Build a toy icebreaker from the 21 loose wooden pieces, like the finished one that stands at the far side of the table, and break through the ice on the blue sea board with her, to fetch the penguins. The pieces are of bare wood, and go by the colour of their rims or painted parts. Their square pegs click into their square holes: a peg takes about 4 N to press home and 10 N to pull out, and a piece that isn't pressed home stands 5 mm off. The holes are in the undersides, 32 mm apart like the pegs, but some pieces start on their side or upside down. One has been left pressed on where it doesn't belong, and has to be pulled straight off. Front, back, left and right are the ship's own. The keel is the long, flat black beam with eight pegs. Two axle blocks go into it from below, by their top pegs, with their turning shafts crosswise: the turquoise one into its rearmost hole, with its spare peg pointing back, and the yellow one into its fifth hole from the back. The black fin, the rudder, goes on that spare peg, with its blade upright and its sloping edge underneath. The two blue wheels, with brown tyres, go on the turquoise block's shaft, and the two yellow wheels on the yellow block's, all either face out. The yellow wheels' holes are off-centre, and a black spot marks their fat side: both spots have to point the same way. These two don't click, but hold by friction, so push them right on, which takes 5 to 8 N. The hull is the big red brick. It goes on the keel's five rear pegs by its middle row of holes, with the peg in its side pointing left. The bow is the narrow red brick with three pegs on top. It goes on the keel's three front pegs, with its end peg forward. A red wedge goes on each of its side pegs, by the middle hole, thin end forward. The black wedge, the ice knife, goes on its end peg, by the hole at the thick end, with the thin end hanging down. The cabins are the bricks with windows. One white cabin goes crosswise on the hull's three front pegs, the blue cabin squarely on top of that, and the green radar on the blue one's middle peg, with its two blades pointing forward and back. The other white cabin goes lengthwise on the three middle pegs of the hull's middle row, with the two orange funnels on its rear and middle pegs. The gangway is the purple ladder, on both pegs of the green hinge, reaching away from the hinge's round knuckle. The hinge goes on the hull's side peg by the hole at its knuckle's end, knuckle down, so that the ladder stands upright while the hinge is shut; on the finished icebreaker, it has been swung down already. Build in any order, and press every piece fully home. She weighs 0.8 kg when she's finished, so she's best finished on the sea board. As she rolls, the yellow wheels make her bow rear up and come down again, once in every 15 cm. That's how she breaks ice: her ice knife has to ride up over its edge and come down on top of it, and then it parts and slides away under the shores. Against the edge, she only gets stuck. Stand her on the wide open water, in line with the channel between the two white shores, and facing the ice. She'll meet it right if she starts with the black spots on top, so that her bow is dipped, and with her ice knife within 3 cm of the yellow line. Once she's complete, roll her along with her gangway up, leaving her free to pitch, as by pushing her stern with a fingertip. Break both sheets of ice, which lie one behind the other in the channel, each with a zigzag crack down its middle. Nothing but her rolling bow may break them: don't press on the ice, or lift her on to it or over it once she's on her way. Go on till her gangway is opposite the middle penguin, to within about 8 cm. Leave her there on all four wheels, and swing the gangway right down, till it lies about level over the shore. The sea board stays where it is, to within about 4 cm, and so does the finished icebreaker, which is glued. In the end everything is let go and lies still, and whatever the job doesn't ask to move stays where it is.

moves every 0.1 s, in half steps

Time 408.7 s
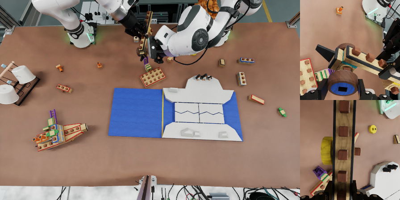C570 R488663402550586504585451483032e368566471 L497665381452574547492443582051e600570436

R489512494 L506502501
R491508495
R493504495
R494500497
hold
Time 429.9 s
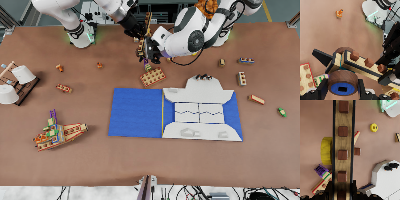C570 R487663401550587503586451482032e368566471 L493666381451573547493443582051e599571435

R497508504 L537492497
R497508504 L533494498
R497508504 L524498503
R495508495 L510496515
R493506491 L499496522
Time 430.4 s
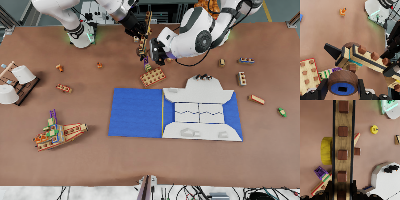C570 R488664403550587504586452483032e368566471 L498665379451574546492444582051e601570435

R493506491 L493498519
R493504489 L492498515
R495502491 L493500509
R497500494 L496500501
L498500498
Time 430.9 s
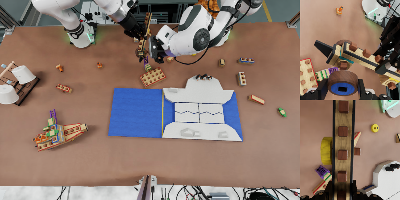C570 R487665401550587504586452481032e368566471 L497665382452574547493444582051e601570436

L499500496
L499500496
L499500496
L499500496
L499500496
L499500496
L499500496
L499500496
L508506501
L517514508
L524518513
L530520518
L526514516
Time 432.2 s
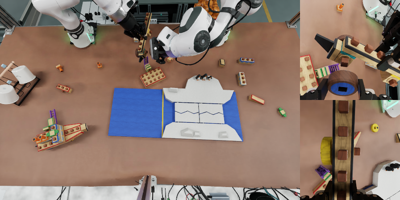C570 R487665401550587504586452481032e368566471 L499667383452574548492442581051e601570436

L519506511
L513502508
L509500505
L508502503
L508502503
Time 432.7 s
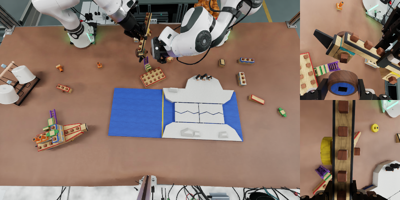C570 R487665401550587504586452481032e368566471 L501668383452574548492442581051e602570437

L506502503
L504500503
hold
hold
hold
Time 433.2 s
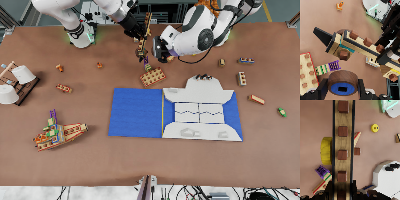C570 R487664401550587504586452481032e368566471 L502668384452574547493444582051e604569438

hold
L496502499
hold
L496502499
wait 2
L489496494
L479490491
L465486487
L452484482
L452490484
L453502486
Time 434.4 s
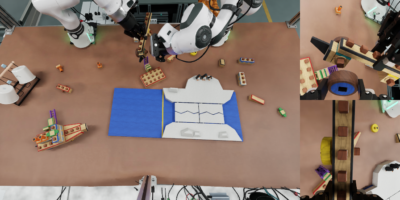C570 R487664401550587504586452481032e368566471 L499665383451574546494445583051e603569438

L463508487
L471510488
L478506487
L480502487
L480500487
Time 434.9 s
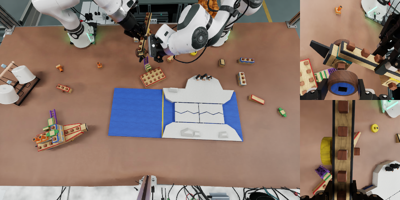C570 R487664401550587504586452482032e368566471 L497666383452574546495445583051e601570437

L481500487
L483502490
L487502494
L492502499
hold
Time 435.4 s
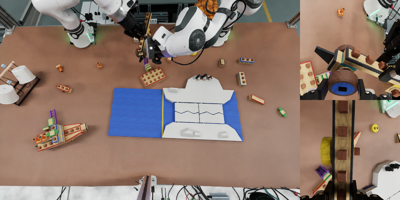C570 R487664401550587504586452482032e368566471 L494667381451574546492444583051e599571435

L503496504
L505494507
L505494505
L506496503
L506496503
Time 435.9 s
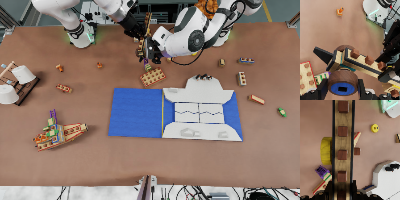C570 R487664401550587504586452482032e368566471 L493666382452574547493443582051e599571435

L506496501
L506496501
L506496501
L504498499
L502502498
L500504500
L498504502
L494506501
L492508503
L488510502
L485512504
L485512504
L488512502
L488514502
L488514502
L488512500
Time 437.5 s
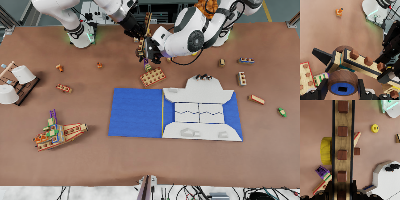C570 R487664402550587504586452482032e368566471 L493667382451574547493443582051e599571435

L490510499
L492508497
L497506496
R501498496 L497506496
R503498496 L497504496
R503498496 L499504496
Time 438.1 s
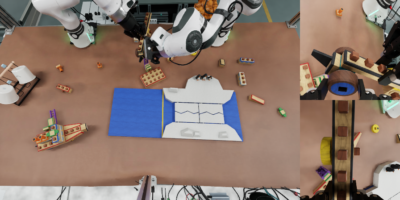C570 R486665402549587504586452481032e368566471 L492667382452574547493443582051e598572434

R502498498 L498504498
R502498498 L500504498
R504498499
R504498499
R504498499
R504498499
R504498499 L492506501500498500490
R504498499 L483510506
R504498501 L477512509502498502490
R504498501 L472512510
R504496501 L477510509
R508492499 L479508509
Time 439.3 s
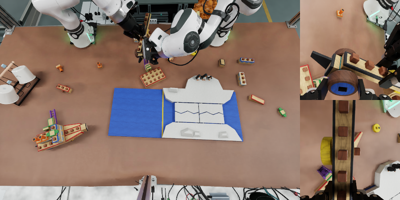C570 R486666402549587504586453481032e368566471 L490669383451574546492443582051e597572434

R508490499 L481504508
R510490497 L481504508
R510490497 L481504508
R510490497 L487500506
R510490497 L491498505
R510490497 L497496504
R510490497 L502492502
R510490497 L504492503
R510490499 L504492503
R510490499 L504492503
R510490501 L503492504504500501514
R510490501 L503492504504500501509
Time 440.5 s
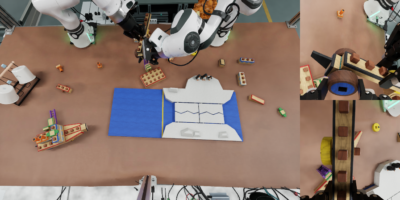C570 R486665401549587503586452481032e368566471 L490669382451574546492443582054e597572434

R510492501 L503492506504500501509
R505496505 L503492506
R493508505 L501492504
R493508505 L501492506
R493508505 L501492506
R493508505 L501492506
R493508505 L501492506
R493508505 L501492504
